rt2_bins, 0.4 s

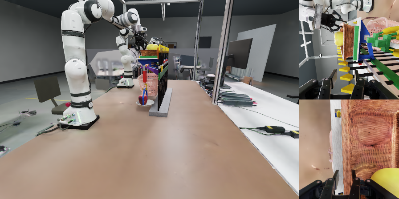R 298 8 450, 22 0 -98, 98 -5 22, 32. L 434 380 498, 11 -97 -21, -2 21 -98, 43. Camera 556 -1301 454, -14 94 -32, 99 14 0

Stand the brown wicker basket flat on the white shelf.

0 128 128 129 128 128 128 162 128 128 128 128 128 128 128
